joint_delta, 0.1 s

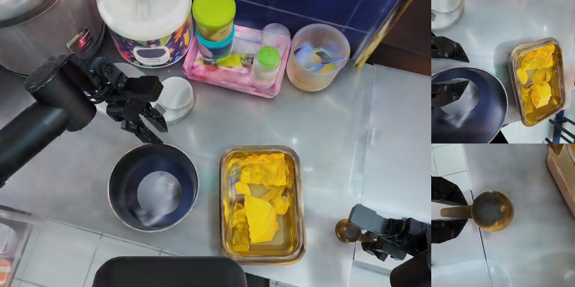R joints 38 -51 -12 -116 28 32 67, 218 -452 70, 2 3 -100, 92 -38 0, 20. L joints -52 42 -60 -89 4 25 -82, 430 118 196, -24 -46 -85, -96 24 15, 29. Camera 141 -48 1115, 29 2 -96, 8 -100 0

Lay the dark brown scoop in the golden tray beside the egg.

R516495472481491499519494 L500500500500500500500501
